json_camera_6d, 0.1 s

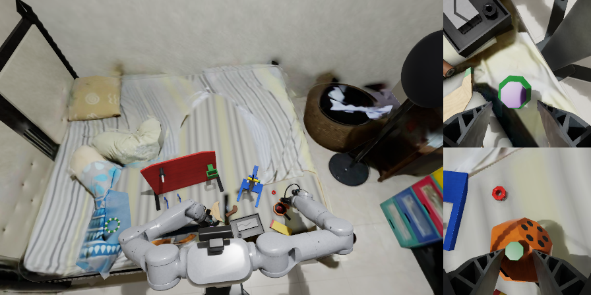R 414 347 1429, -9 23 97, 98 20 4, 27. L -77 474 1347, 32 62 72, -40 78 -49, 44. Camera 1524, -2 -55 -84
{"right": {"position": [0.414, 0.347, 1.429], "rotation": [0.183, -0.951, 0.248, 0.979, 0.200, 0.043], "gripper": 0.027}, "left": {"position": [-0.077, 0.474, 1.347], "rotation": [0.859, 0.137, -0.494, -0.402, 0.776, -0.485], "gripper": 0.044}}

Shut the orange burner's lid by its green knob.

{"right": {"position": [0.415, 0.340, 1.430], "rotation": [0.176, -0.906, 0.384, 0.977, 0.209, 0.045], "gripper": 0.024}, "left": {"position": [-0.077, 0.474, 1.347], "rotation": [0.859, 0.136, -0.493, -0.402, 0.776, -0.485], "gripper": 0.045}}
